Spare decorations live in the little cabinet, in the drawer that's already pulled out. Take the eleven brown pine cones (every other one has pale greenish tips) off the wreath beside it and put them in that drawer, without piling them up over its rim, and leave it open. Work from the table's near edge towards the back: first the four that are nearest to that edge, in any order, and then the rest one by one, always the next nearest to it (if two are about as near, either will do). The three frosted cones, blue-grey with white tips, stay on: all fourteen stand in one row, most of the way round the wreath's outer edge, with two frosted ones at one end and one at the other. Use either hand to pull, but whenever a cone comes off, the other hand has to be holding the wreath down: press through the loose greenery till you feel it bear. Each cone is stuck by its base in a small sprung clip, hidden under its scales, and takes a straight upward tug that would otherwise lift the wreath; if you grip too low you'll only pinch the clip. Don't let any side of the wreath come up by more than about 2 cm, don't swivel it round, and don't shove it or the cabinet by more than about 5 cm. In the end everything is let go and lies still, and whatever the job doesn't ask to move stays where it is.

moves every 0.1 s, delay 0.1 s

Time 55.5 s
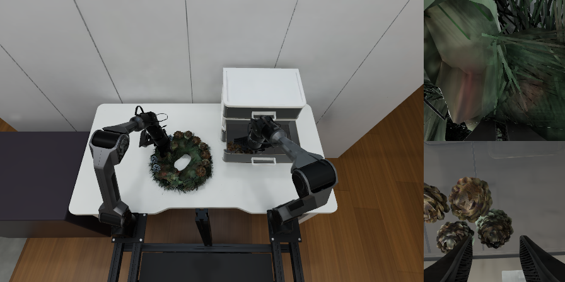C560 R542721366495599512600506492041 L454750375534592478489527596001

R484451493515504506517 L477546469489505509500
R471467488510508506517 L477546469490505509500
R464481485506511505509 L477546469490505509500
R462488486505512504500 L477546469489505509500
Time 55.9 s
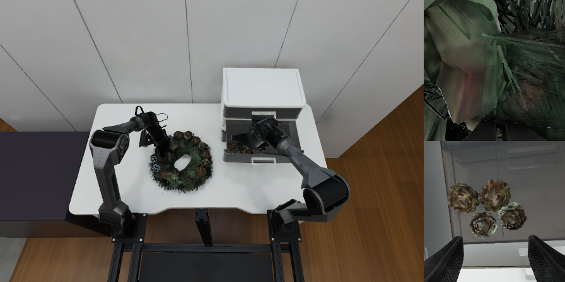C560 R534710363490596525598514488057 L454750375534592478489527596001

R461490488505512504500 L477546469489504509500
R461492489504512504500 L477546469489504509500
R460495489504512504500 L477546469489505509500
R459497489503512504500 L477546469489505509500
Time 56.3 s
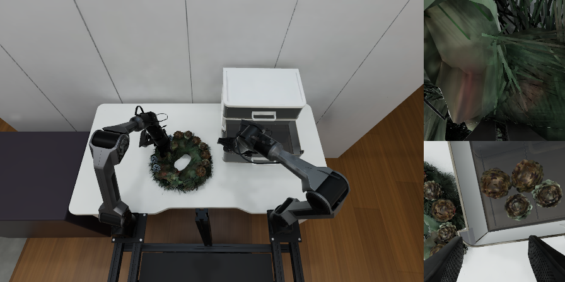C560 R521708358489595530596518477057 L454750375534592478489527596001

R460497489503512503500 L477546469489505509500
R462504490502512501500 L477546469490505509500
R464511490500511499500 L477546469490505509500
R467517489499510497500 L477546469489505509500
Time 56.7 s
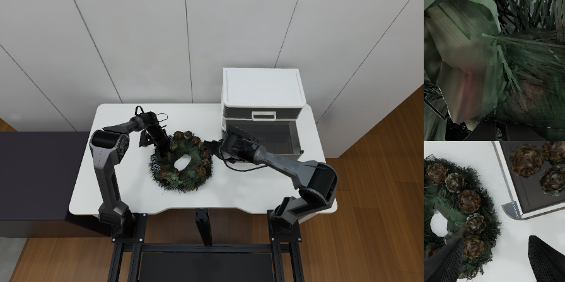C560 R507710354490594533591521466057 L454750375534592478489527596001

R470522490497509496500 L477546469489504509500
R472525491497509495500 L477546469489504509500
R476525492496508495500 L477546469489505509500
R484517495498506496500 L477546469489505509500
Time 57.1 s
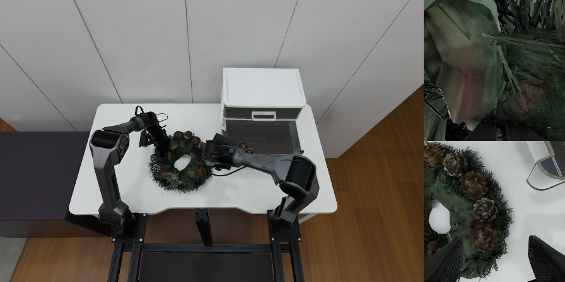C560 R497719350498596529589515457057 L454750375534592478489527596001

R487513496498505496500 L477546469490505509500
R488511496498504496500 L477546469489505509500
R488511495498504497500 L477546469489505509500
R490510495498503497500 L477546469489504509500
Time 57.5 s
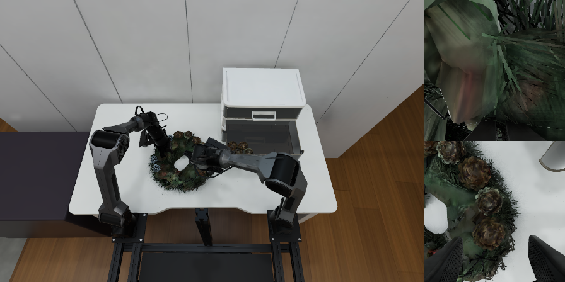C560 R493724349502596527588511453057 L454750375534592478489527596001

R492508495499503498500 L477546469489505509500
R493505496499503498500 L477546469489505509500
R494504496499503498500 L477546469490505509500
R495504496499503498500 L477546469489505509500
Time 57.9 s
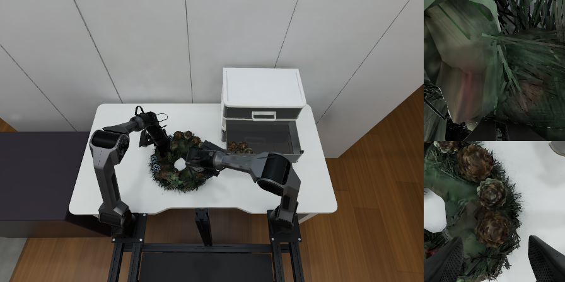C560 R490728348505596526587509451057 L454750375534592478489527596001

R495504496499503498500 L477546469489505509500
R496504496499502498500 L477546469489504509500
R497501497 L477546469490504509500
R499499498 L477546469489505509500
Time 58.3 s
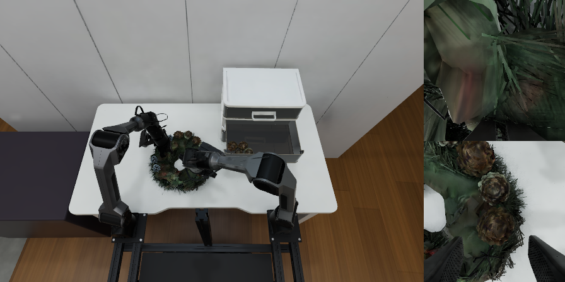C560 R488730347506597525586507450057 L454750375534592478489527596001

R500498498 L477546469489505509500
R501497498 L477546469490505509500
R501497498 L477546469490505509500
R500498499 L477546469489505509500
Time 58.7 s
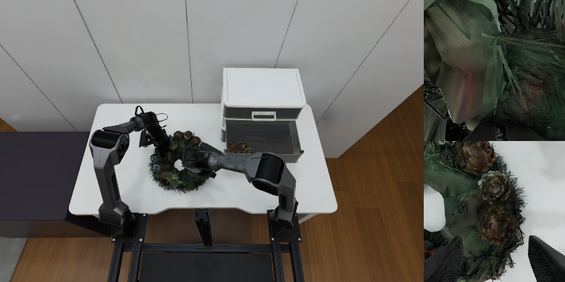C560 R488729347507597525586507450057 L454750375534592478489527596001

L477546469489504509500
L477546469489504509500
L477546469489505509500
L477546469489505509500
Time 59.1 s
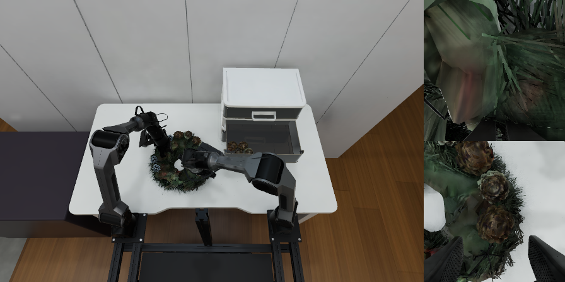C560 R488729347507597525586507449057 L454750375534592478489527596001

R501514504 L477546469489505509500
R501525507 L477546469489505509500
R501526507 L477546469489505509500
R501524508 L477546469489505509500
R502519509 L477546469489505509500
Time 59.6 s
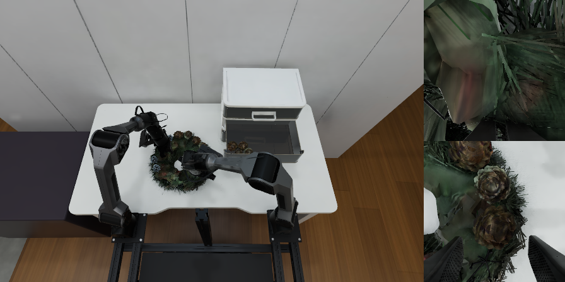C560 R488736347507597523586506449057 L454750375534592478489527596001

R503513508 L477546469489505509500
R502509507 L477546469489505509500
R502505506501500501460 L477546469489505509500
R502503505501500500460 L477546469489504509500
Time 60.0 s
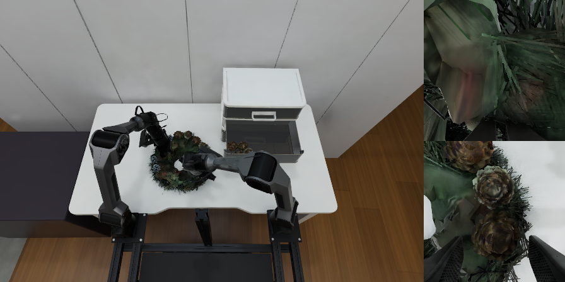C560 R488739348507597524586506449044 L454750375534592478489527596001

R502503505501500500460 L477546469489505509500
R502502504501500500464 L477546469490505509500
R502502504501500500464 L477546469490505509500
R502502504501500500464 L477546469489505509500
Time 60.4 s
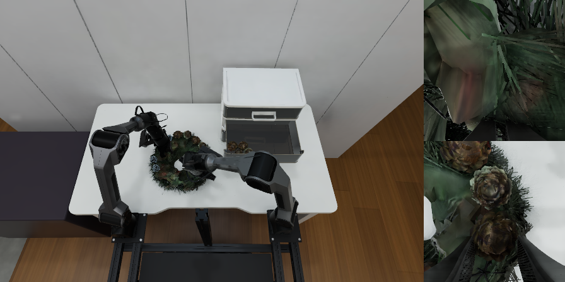C560 R488739348507597524586506449037 L454750375534592478489527596001

R502488503 L477546469489504509500
R503474503 L477546469489504509500
R502475503 L477546469489505509500
R500479502 L477546469489505509500
R499484501 L477546469490505509500
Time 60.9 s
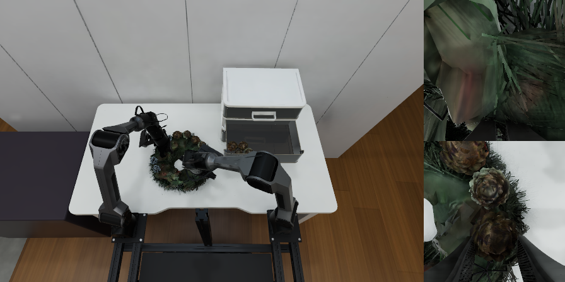C560 R489735349508597524585506448037 L454750375534592478489527596001

R499489500 L477546469489505509500
R499491500 L477546469489505509500
R498491499 L477546469489504509500
R499493499 L477546469489504509500
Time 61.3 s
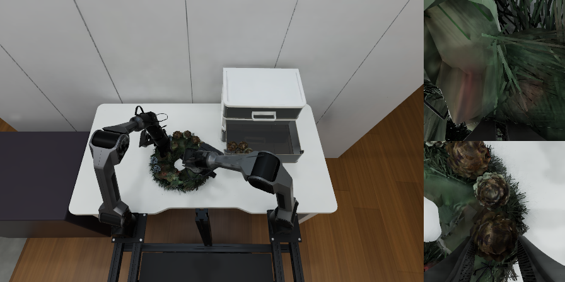C560 R489734350508597524585506448037 L454750375534592478489527596001

R499496499 L477546469490505509500
R499499499 L477546469490505509500
L477546469489505509500
L477546469489504509500
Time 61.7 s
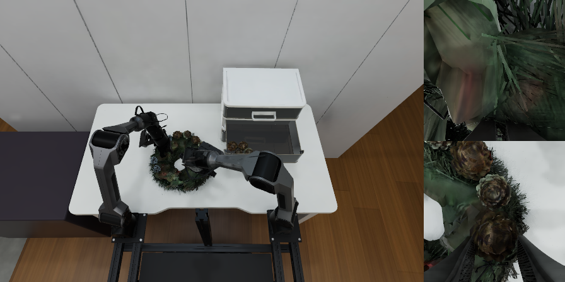C560 R489733350508597525585506448037 L454750375534592478489527596001

L477546469489504509500
R500497499 L477546469489505509500
R500494499 L477546469489505509500
R510474508504500502490 L477546469490505509500
R520456516508500505490 L477546469489505509500
R531446524512499506490 L477546469489505509500
R538446530514499505490 L477546469489504509500
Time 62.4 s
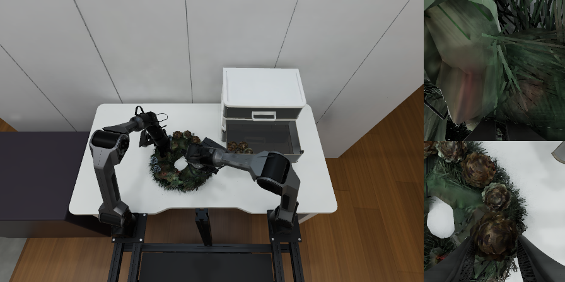C560 R492720353501595530585516449037 L454750375534592478489527596001

R543454533515499504490 L477546469489504509500
R545461534515499504490 L477546469489505509500
R543475533512499501490 L477546469489505509500
R538486532510498498490 L477546469490505509500
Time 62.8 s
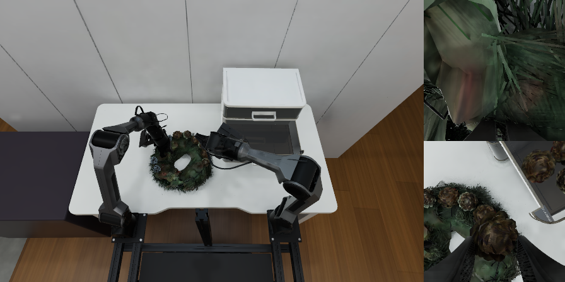C560 R507705363497590544583527451037 L454750375534592478489527596001

R534494530508497497490 L477546469490505509500
R534498530508497496490 L477546469489504509500
R534500530508497496490 L477546469489504509500
R534501530508498496490 L477546469489505509500
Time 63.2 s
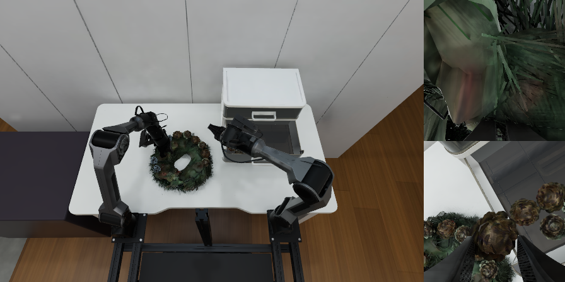C560 R519704372499586550585528454037 L454750375534592478489527596001

R533506529508497496490 L477546469490505509500
R533510529507497496490 L477546469490505509500
R532513528507497496490 L477546469489505509500
R520524520505497498490 L477546469489504509500
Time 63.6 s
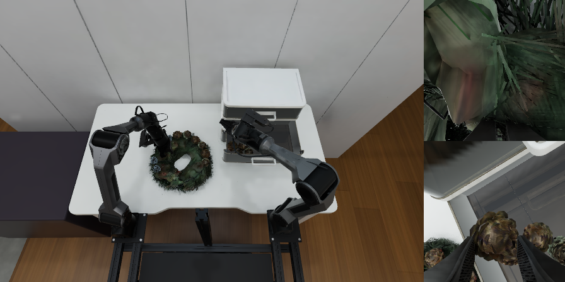C560 R530706381502583555586527456037 L454750375534592478489527596001

R509535511504497499490 L477546469489504509500
R501542506502498500490 L477546469489505509500
R499541504 L477546469490505509500
R499537503 L477546469489505509500
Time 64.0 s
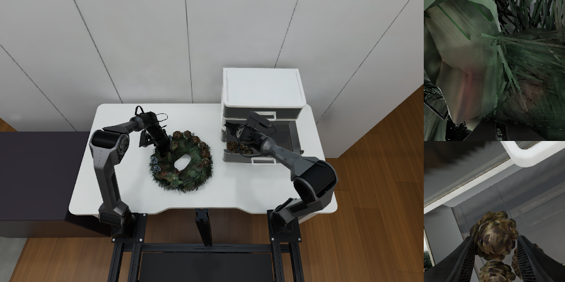C560 R533717384502582558587527458037 L454750375534592478489527596001

R499525502 L477546469489504509500
R498517501 L477546469489504509500
R498510501501499500514 L477546469489505509500
R499508501500499500512 L477546469490505509500
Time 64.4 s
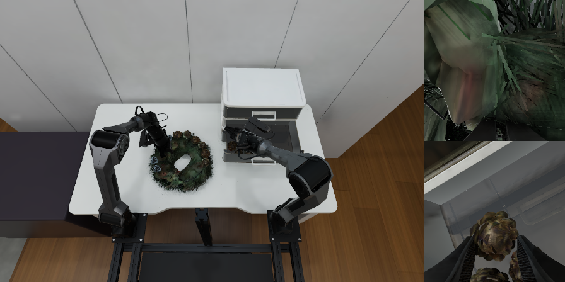C560 R533722384502581559586528458037 L454750375534592478489527596001

R499507500500499500510 L477546469489505509500
R498507499 L477546469489504509500
R499507499 L477546469489504509500
R498507499 L477546469490505509500
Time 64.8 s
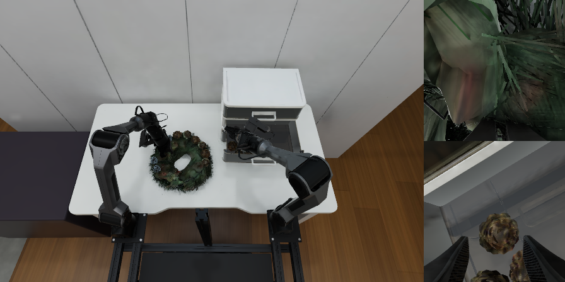C560 R533722384502581559586528458047 L454750375534592478489527596001

R499485490 L477546469489505509500
R499463482 L477546469489505509500
R486451476500497497500 L477546469489504509500
R473448474501496494500 L477546469490505509500
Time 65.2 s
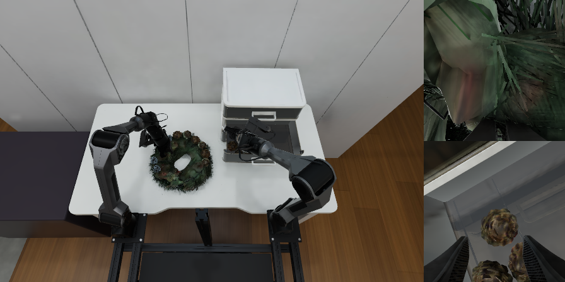C560 R532715381502581559587528460047 L454750375534592478489527596001

R463465479502495492500 L477546469490505509500
R460481485502495491500 L477546469489505509500
R461493490502495490500 L477546469489504509500
R461498492502495489500 L477546469489504509500
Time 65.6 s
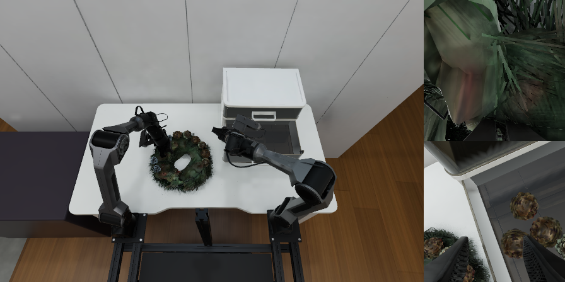C560 R518707375504579561592520468047 L454750375534592478489527596001

R460499492503495489500 L477546469490505509500
R460499493504495489500 L477546469490505509500
R466508488502497491500 L477546469489505509500
R472516483499498492500 L477546469489504509500
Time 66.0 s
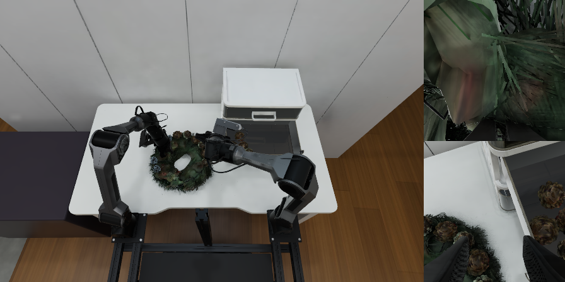C560 R504709372508577563597509476047 L454750375534592478489527596001

R477522479497500493500 L477546469489504509500
R482526478496501493500 L477546469490505509500
R485529476495502494500 L477546469490505509500
R489529476495502495500 L477546469489505509500
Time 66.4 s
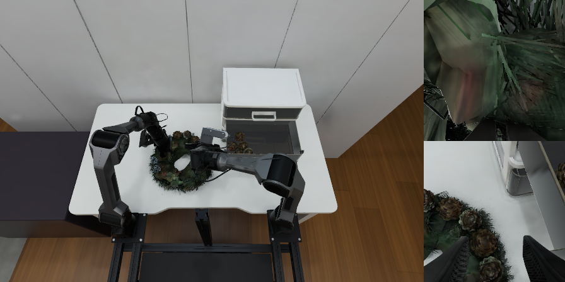C560 R497718365514578561597500478047 L454750375534592478489527596001

R493520482497502497500 L477546469489504509500
R495516485497502498500 L477546469489504509500
R496515486497502498500 L477546469489505509500
R497515486497502498500 L477546469489505509500
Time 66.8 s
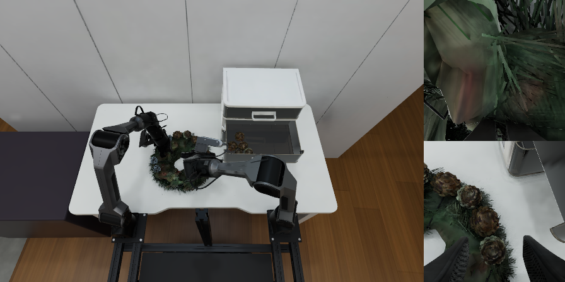C560 R494725360516580558597496478047 L454750375534592478489527596001

R497513488497502498500 L477546469489505509500
R497510490498502498500 L477546469490504509500
R498508491498502498500 L477546469490504509500
R498506492 L477546469489505509500
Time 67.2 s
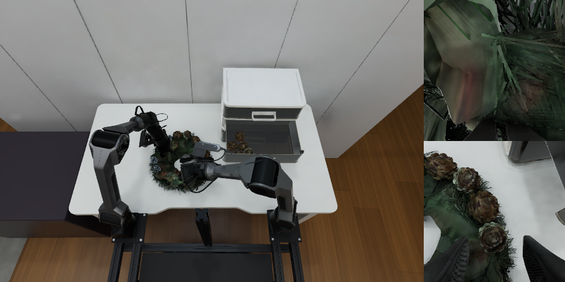C560 R493729357518581556597494478047 L454750375534592478489527596001

R498505493 L477546469489505509500
R498505493499502499500 L477546469489505509500
R498505493 L477546469489505509500
R499502494 L477546469489505509500
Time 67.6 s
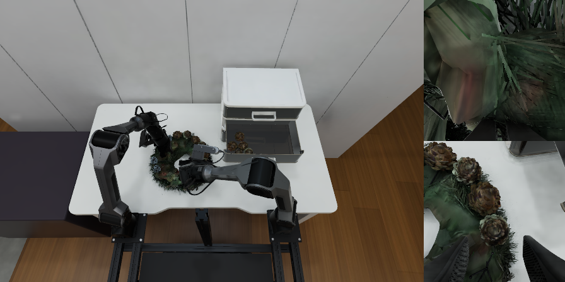C560 R492731355519581556597492478047 L454750375534592478489527596001

R500500496 L477546469489505509500
R500499497 L477546469489505509500
R501498498 L477546469489505509500
R501498498 L477546469489505509500
R501498498 L477546469489505509500
R500498498 L477546469489504509500
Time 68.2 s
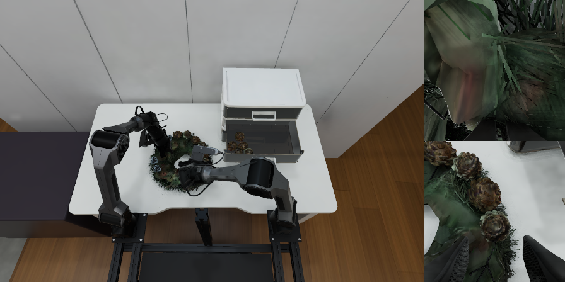C560 R492732355520581555597492477047 L454750375534592478489527596001

L477546469489505509500
L477546469489505509500
L477546469489505509500
L477546469489505509500
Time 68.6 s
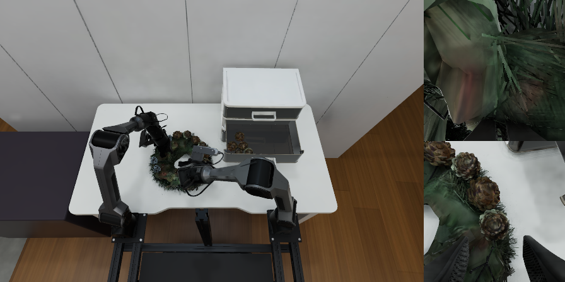C560 R492731354520581555597492476047 L454750375534592478489527596001

R503512509 L477546469489505509500
R504520516 L477546469489505509500
R504521516 L477546469489505509500
R504519516 L477546469489505509500
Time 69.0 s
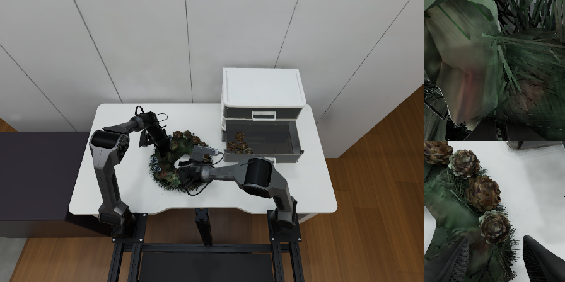C560 R493735357521581554596492475047 L454750375534592478489527596001

R504516514 L477546469489505509500
R503511511 L477546469489505509500
R502508508 L477546469489504509500
R501504505500499500460 L477546469489505509500
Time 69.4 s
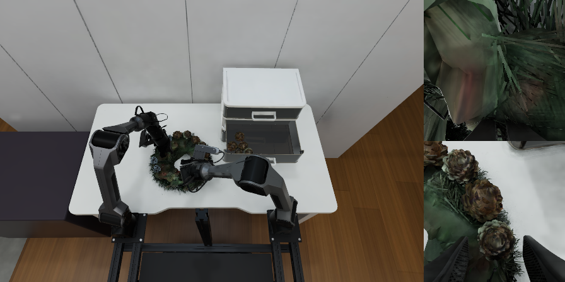C560 R494739360521581554597492475047 L454750375534592478489527596001

R501503503500499500460 L477546469489505509500
R501502503500499500467 L477546469489505509500
R501502503500499500471 L477546469489505509500
R501502503500499500471 L477546469489504509500
